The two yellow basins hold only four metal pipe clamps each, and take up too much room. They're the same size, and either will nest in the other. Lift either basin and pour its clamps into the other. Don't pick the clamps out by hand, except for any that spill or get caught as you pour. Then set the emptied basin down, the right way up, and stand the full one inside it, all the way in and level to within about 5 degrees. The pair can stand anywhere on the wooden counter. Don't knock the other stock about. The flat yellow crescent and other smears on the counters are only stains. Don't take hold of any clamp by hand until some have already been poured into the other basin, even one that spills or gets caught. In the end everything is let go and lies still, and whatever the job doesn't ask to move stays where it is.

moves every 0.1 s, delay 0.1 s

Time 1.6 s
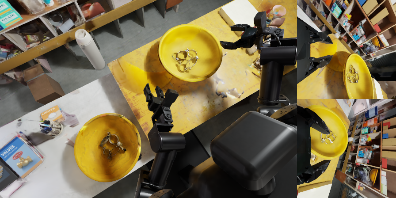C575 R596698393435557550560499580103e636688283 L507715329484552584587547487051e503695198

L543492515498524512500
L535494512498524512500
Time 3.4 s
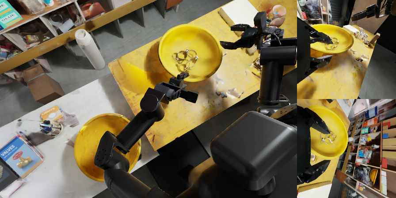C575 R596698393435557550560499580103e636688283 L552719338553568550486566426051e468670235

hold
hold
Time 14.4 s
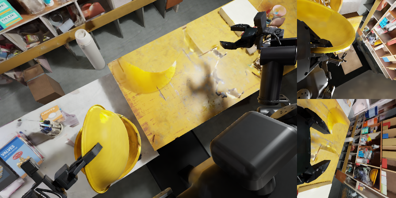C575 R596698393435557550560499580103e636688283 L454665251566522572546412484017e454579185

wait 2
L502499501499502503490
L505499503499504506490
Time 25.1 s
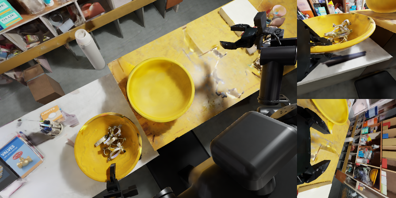C575 R596698393435557550560499580103e636688283 L448777221485573567516569429026e456645160

L499472501
L500468501
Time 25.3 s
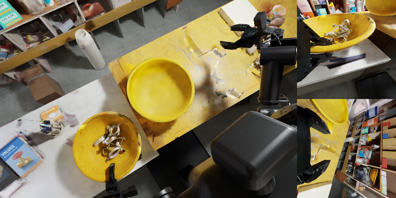C575 R596698393435557550560499580103e636688283 L447773222484572567516569429026e454641161

L500467502
L500475501
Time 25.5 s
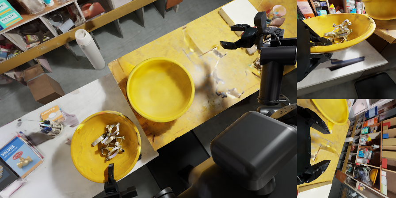C575 R596698393435557550560499580103e636688283 L447766222484572567516569430026e452635163

L501482499
L502492498
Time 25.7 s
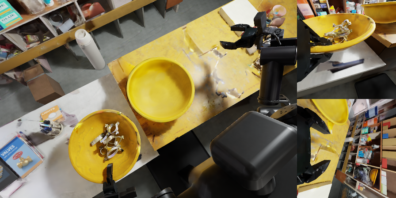C575 R596698393435557550560499580103e636688283 L447761222484572567516569430026e449630165

L501497500
L500499500
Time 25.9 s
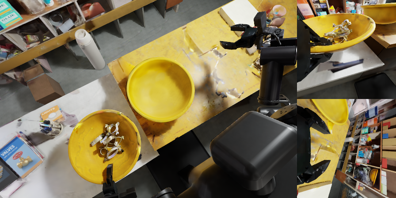C575 R596698393435557550560499580103e636688283 L447761222485572567515569429026e449628165

hold
L499493503
L499488506
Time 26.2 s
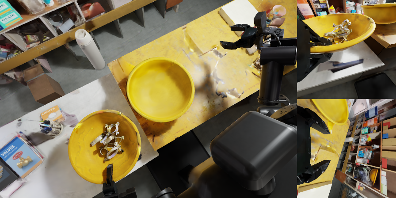C575 R596698393435557550560499580103e636688283 L447760222485572567516569429026e449628166

L499478513
L499472517
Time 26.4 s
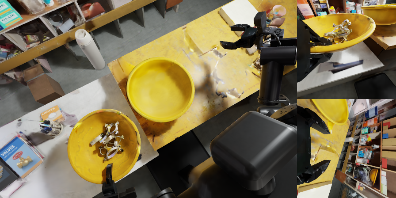C575 R596698393435557550560499580103e636688283 L447758223484573567516569429026e448625167

L501461524501503500490
L502455527500505500490
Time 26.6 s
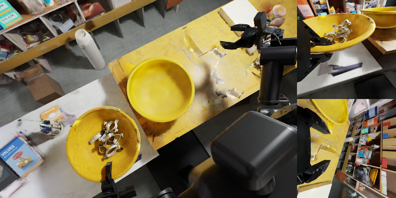C575 R596698393435557550560499580103e636688283 L447752226485573567516569429026e446620170

L506448534500507500490
L508445538500508501490
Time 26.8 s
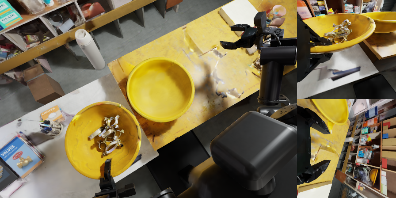C575 R596698393435557550560499580103e636688283 L448743231487573567514568428026e445611175

L513444543501510501490
L516445546501511501490
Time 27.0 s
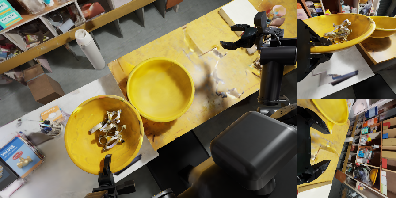C575 R596698393435557550560499580103e636688283 L451733238491574567510568427026e446600180

L519449547500513501490
L521451548500514501490
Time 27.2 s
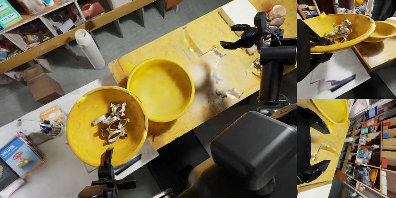C575 R596698393435557550560499580103e636688283 L455723247497574567505567426026e448591185

L526456551500515501490
L529461553500516501490
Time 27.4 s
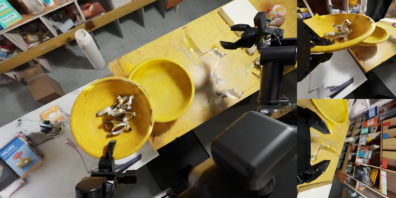C575 R596698393435557550560499580103e636688283 L460714256503575566498566425026e451583188

L533469553500517501490e504493503
L535476553500517501490e496505503
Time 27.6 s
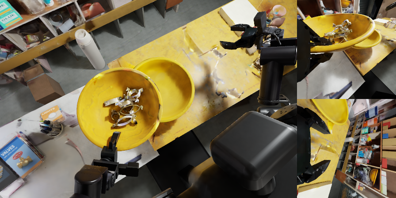C575 R596698393435557550560499580103e636688283 L466708265510576564489565425026e453580190

L536487551499516500490
L536495550499516500490
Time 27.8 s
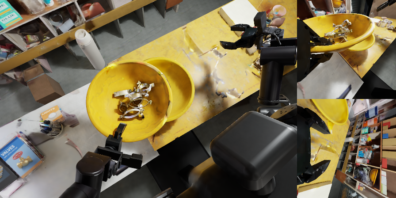C575 R596698393435557550560499580103e636688283 L473704275517577561479564426026e452581192

L536509544497516501490
L538518541497515501490
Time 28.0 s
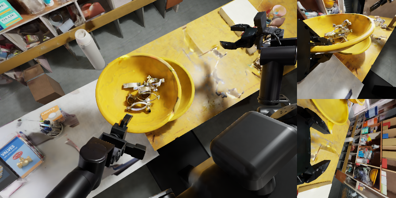C575 R596698393435557550560499580103e636688283 L480704285523578558470562428026e449585198

L535528534496513501490e490530554
L532534529495512501490e496529556
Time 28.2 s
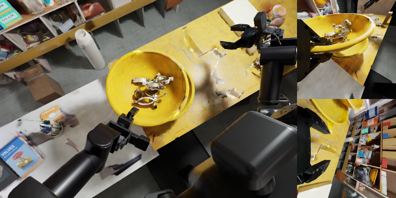C575 R596698393435557550560499580103e636688283 L487708292528580553462560430026e447589208

L525535522495509501490
L520532518496507502490
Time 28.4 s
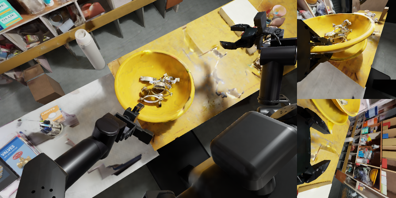C575 R596698393435557550560499580103e636688283 L493716299531582547455557431026e447595220

L514526512497505502490
L510522509498503502490
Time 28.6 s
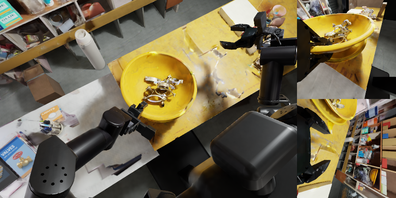C575 R596698393435557550560499580103e636688283 L496720300532584544452555432026e448598226

L506517508498501501490
L504514507498501501490
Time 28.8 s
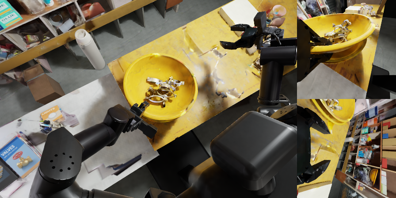C575 R596698393435557550560499580103e636688283 L497725301532585542450553432026e449600231

L502511506
L501509504499500501490
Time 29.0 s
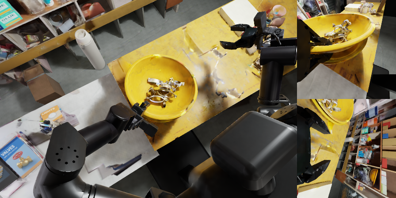C575 R596698393435557550560499580103e636688283 L498728302531586541449551431026e450602234

L500504504
L499500505
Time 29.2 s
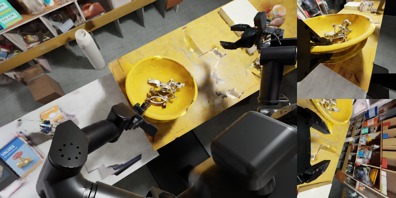C575 R596698393435557550560499580103e636688283 L499730302531586540448550431026e450603235

L499498505
L498498505
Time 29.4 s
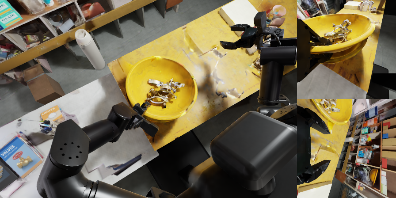C575 R596698393435557550560499580103e636688283 L499730302531587539448550431026e450603236

L499497505
L499497505
L499498503
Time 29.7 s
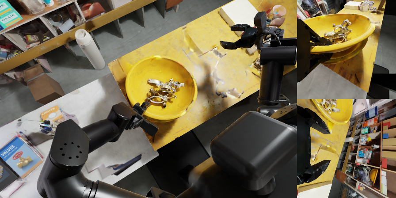C575 R596698393435557550560499580103e636688283 L499730302531586540448550431026e450603236

L498499502
hold
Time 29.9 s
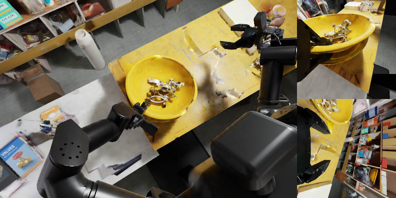C575 R596698393435557550560499580103e636688283 L498730303531586540448550431026e450603236

hold
hold
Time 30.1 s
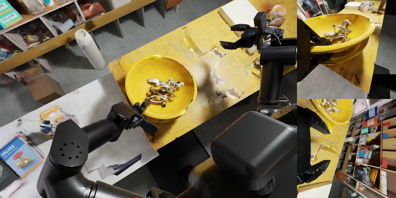C575 R596698393435557550560499580103e636688283 L498729303531586540448551431026e450603236

hold
L498495497500500500514
L496490494500500500507
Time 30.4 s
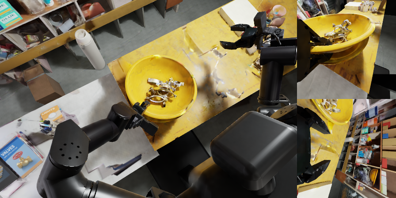C575 R596698393435557550560499580103e636688283 L498729303531586540449551431027e450602235

L493488491500500500509
L490492486
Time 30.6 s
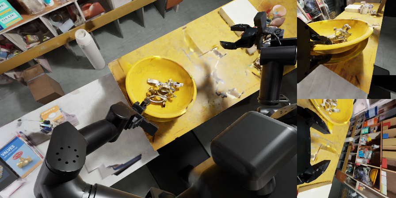C575 R596698393435557550560499580103e636688283 L498725303532585542449553432035e449601233

L489494483498500501506
L489494482498500501505
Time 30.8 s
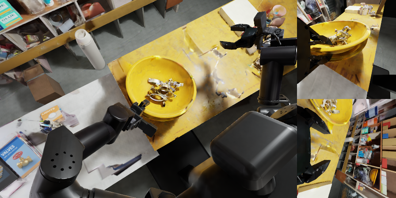C575 R596698393435557550560499580103e636688283 L497723302532585542449553432036e449599230

L488496482498499501508
L487498481498499501505
